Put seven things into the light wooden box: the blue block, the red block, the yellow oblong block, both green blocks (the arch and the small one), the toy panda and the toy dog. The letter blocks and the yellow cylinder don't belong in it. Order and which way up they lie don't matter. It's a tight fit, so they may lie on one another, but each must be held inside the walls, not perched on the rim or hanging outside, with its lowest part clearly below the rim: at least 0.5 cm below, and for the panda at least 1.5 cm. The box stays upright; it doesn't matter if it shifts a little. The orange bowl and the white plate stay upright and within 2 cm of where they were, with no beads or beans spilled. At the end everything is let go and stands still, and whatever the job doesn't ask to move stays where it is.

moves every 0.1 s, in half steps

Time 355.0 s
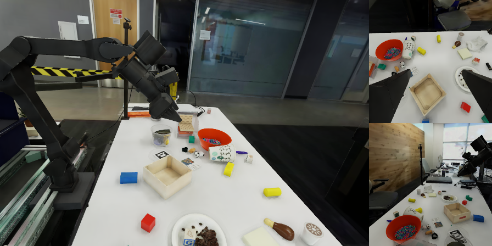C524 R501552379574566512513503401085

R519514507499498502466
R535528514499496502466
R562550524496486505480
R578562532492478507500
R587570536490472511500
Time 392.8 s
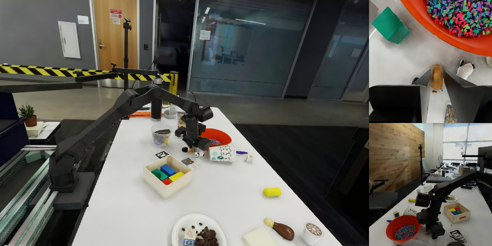C524 R524623443517596521576501435016

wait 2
R500476500
R501450498
R493422477
R484412455497500501490
R473440417492498503490
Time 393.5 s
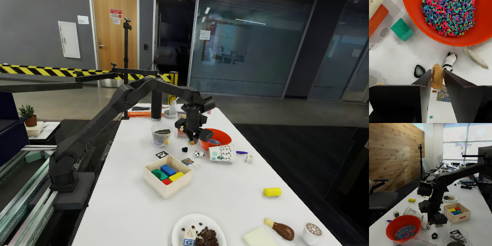C524 R522608436516597520576501435016

R464472393491498505490
R464496379491498505490
R464500379491498505490
R464498379493498506490
R464498379492500507490
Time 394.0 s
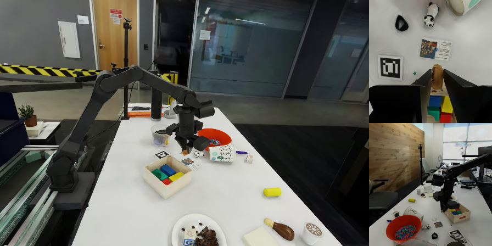C524 R513606407512598513576500436016

R467498387494506508490
R469500397495510506490
R476500423496510503490
R483500446
R491498476
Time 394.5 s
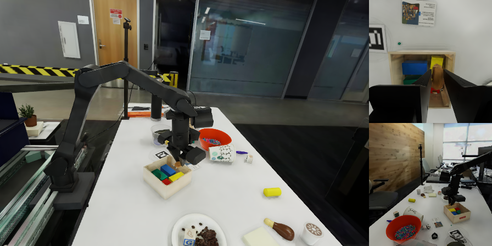C524 R506605387509599510572500431016

R497500492
hold
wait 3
R499516502
R499534502501502503490
R500542500
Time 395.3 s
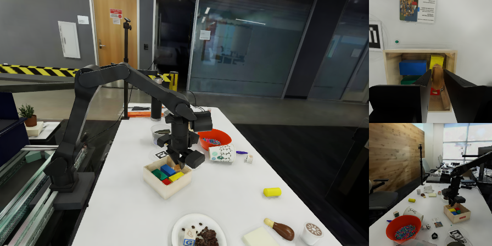C524 R506609387508599510572501431016

R500540500
R500532500
R499526502
R499514502500498500514
R500504500500500500510
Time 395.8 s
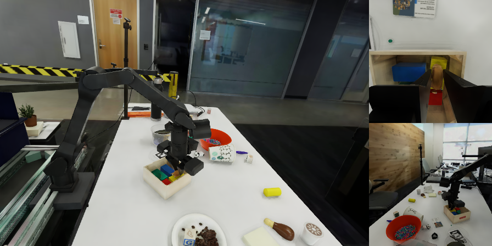C524 R506615387508599510572501431023

R498502499500500500509
hold
hold
hold
hold
R500476500
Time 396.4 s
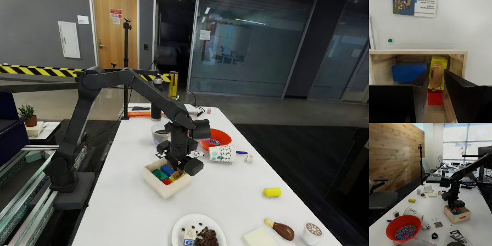C524 R506614387508599510572501431024

R500450500
R512430526500500496515
R521426550501502494515
R535446580503510488506
R540474594507514486500
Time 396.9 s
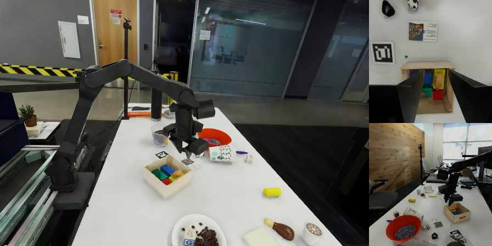C524 R511600398514598511569498428039

R544492600509520485500
R544496600512522484500
R543498597514524484500
R543500597516524485500
R541512592517524488500
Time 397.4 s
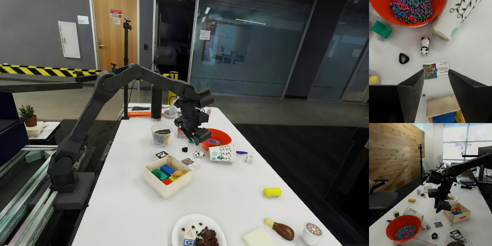C524 R522600423530594517554498416039

R540522585516522490500
R527530555510512493500
R515532529504506497500
R507520508
R501508503
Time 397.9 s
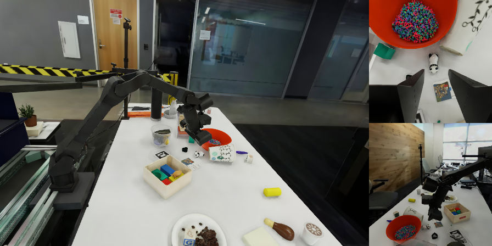C524 R527607432535592519546501411039

hold
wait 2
R507526503501496498500
R515550509501492498500
R518568513
R519570511
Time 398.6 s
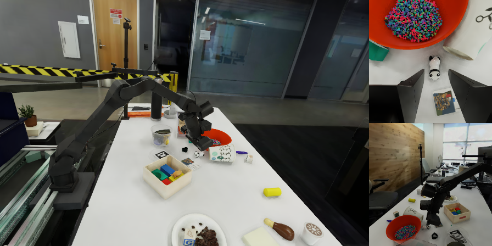C524 R530616434535591520550500413039

R514556509
R510538507
R504516506500500500472
R502506501500500500472
R500500500500500500485
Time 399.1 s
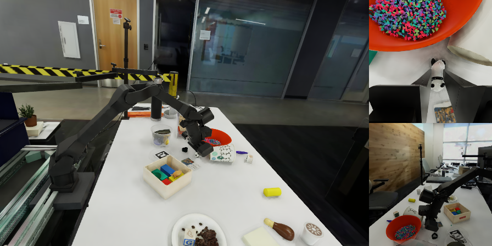C524 R532623435535591520549500413016

R500502500500500500495
R500500500500500500495
R500502500500500500495
R499502502500500500505
R498480499
R500454500
R489424490502506501500
